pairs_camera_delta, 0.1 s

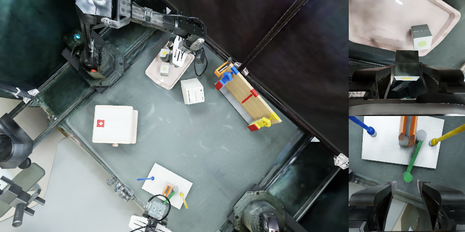R -63 377 756, 18 -9 98, 93 33 -14, 34. L -38 -257 829, -54 8 84, -21 95 -23, 37. Camera 885, 0 -14 -99

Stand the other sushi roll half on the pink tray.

R: grip=+1 | L: position x=+25 y=-22 z=+21 rotation rx=+3.9 ry=-6.2 rz=-2.2 grip=-5
